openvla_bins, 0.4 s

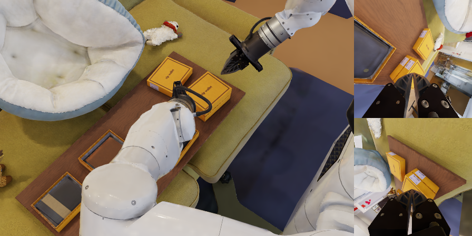R 152 -150 1131, -72 53 44, 69 61 39, 0. L 31 -49 1057, 16 -25 96, -17 -96 -22, 0. Camera 974, 0 -55 -83

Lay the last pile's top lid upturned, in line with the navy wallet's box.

128 135 146 130 129 129 0 133 134 148 128 129 130 0
